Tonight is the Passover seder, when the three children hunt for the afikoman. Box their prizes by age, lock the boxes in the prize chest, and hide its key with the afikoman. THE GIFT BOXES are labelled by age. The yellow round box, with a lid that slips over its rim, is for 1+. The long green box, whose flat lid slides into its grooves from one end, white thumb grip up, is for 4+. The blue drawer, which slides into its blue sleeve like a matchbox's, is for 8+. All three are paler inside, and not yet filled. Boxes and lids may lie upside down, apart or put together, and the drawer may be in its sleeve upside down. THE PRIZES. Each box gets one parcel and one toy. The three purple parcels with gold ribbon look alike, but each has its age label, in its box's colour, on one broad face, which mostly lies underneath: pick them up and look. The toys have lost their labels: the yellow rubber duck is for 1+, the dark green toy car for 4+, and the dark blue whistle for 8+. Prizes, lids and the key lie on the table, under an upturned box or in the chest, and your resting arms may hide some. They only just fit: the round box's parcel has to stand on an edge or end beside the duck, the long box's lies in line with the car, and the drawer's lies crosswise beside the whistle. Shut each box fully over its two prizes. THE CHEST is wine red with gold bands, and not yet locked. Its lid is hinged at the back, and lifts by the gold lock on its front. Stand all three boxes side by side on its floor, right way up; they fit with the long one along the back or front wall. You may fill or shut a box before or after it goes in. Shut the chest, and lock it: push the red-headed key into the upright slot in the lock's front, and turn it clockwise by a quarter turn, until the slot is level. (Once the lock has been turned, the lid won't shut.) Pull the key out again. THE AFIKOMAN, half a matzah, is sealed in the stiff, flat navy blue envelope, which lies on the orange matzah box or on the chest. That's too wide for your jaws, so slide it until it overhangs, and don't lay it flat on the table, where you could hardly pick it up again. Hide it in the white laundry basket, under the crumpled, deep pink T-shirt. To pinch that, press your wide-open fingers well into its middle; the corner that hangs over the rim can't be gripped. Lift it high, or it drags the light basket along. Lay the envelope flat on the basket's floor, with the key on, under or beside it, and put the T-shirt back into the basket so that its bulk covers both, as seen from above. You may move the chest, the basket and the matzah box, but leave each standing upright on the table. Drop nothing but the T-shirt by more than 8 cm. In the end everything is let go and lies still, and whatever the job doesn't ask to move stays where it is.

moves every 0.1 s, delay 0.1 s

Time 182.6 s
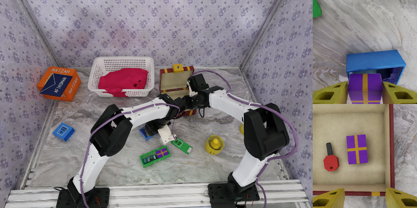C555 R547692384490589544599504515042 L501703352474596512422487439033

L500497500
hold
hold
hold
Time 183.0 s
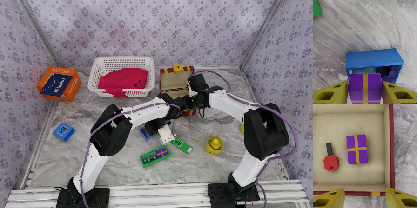C555 R547692384490589544599504515042 L501702352474596512422486439033

L501502501
L501504501
L500506501
L499508500
L499508500
L499508500
L500507501
L501507502
L502505502
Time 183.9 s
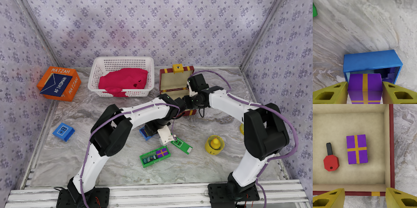C555 R547692384490589544599504515042 L500703351473596512422485439033

L502503502
L501502502
L500502501
hold
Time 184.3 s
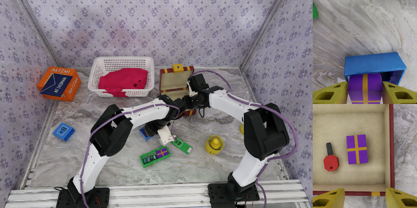C555 R547692384490589544599504515042 L501704352474596512422487439033

hold
hold
hold
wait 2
L500500499499500500514
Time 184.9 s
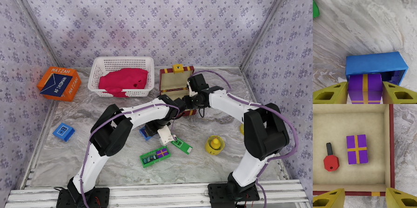C555 R547692384490589544599504515042 L501704352474596513422487439033

L500500499499501500509
L500500499500501500505
hold
hold
